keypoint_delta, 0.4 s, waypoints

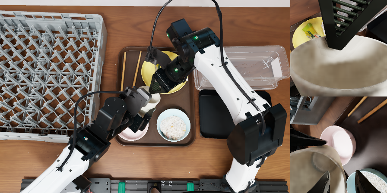R 32 710 273, -55 81 -22, 58 56 59, 26. L -1 729 233, 58 53 61, 73 -2 -68, 69. Camera 896, 0 94 33, 100 0 0

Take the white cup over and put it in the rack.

R521465524484492493529521529 L495494501489502510509501491
